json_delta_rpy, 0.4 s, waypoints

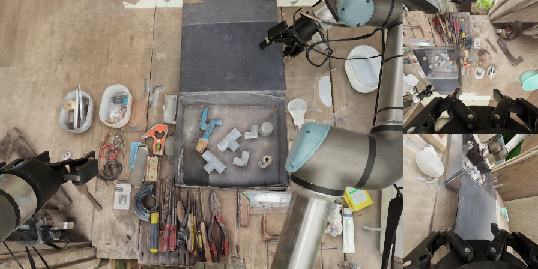R 780 -116 88, -31 78 -55, 4 59 81, 87. L 380 307 438, 50 1 -86, -1 100 0, 87. Camera 276 -3 1029, 24 9 -97, 3 -100 -9

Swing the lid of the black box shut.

{"right": {"position": {"x": -4.8, "y": -5.2, "z": 35.0}, "rotation": {"roll": 1.5, "pitch": -8.7, "yaw": 6.2}, "grip": 1.00}}
